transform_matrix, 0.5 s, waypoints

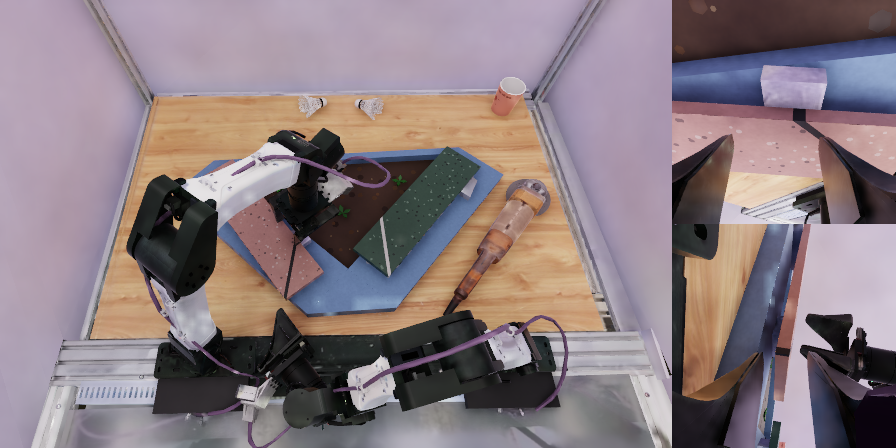R 62 148 62, 77 63 -15, 8 13 99, 32. L 263 131 91, 7 3 -100, -80 -60 -7, 62. Camera -122 44 838, 46 -1 -89, -2 -100 0
right matrix: -0.637 0.084 0.766 0.062 0.769 0.132 0.625 0.148 -0.048 0.988 -0.148 0.062; gripper: 0.032
left matrix: 0.601 -0.796 0.071 0.263 -0.799 -0.601 0.028 0.131 0.021 -0.073 -0.997 0.091; gripper: 0.062

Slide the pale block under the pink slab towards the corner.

right matrix: -0.629 0.087 0.772 0.064 0.777 0.092 0.623 0.152 -0.017 0.992 -0.125 0.060
left matrix: 0.601 -0.796 0.066 0.267 -0.793 -0.605 -0.075 0.111 0.099 -0.008 -0.995 0.094
